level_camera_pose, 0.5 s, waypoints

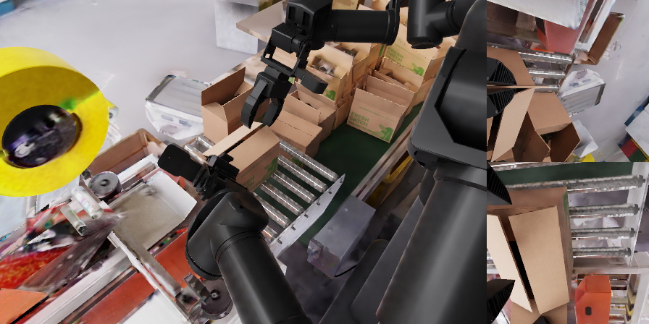R 31 628 685, -35 87 -36, -61 -50 -62, 83. L -78 625 554, -20 56 81, 55 -62 57, 3. Camera 779, 0 74 67, 100 0 0
R508657421465587464439450438083 L481656388480556581555438557003

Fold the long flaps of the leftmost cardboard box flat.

R504655416465587464439450438082 L481656388480556581555438557000
